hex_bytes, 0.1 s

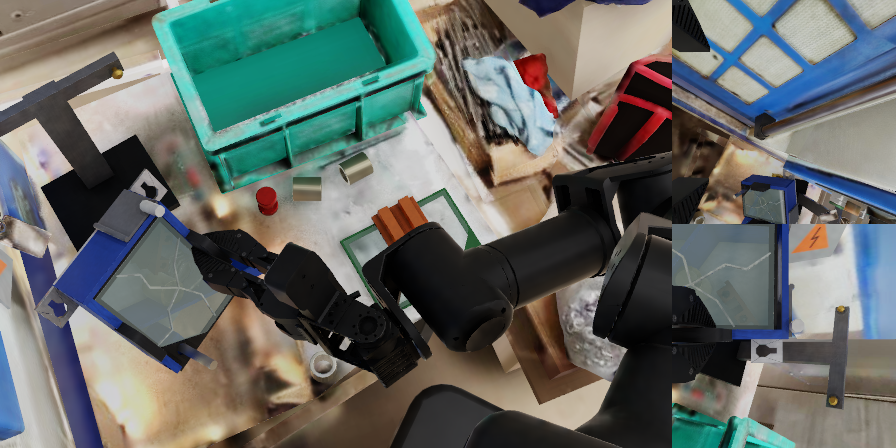R -148 881 295, -78 40 49, 53 1 85, 12. L -174 492 -144, -45 82 36, 62 -1 79, 108. Camera 1032, 0 94 35, 100 0 0

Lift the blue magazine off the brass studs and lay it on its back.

7FB82080885173C790FFF800800800800800800000
